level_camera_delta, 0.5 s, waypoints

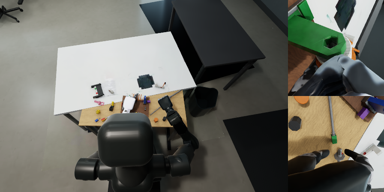R 151 984 462, 1 95 31, -56 -25 79, 27, tips -22 105 164, -24 154 181, -27 98 112, -46 102 113, -63 103 107. L -41 1033 539, 67 47 57, 18 -85 49, 53, tips 47 100 159, 49 175 163, 42 111 102, 62 113 95, 77 117 89. Camera 1125, 1 88 47, 100 -2 0

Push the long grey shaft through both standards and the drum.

R511492532464475463497t500501500i500500500 L501499500499500499450t500500500i500499500r500500500
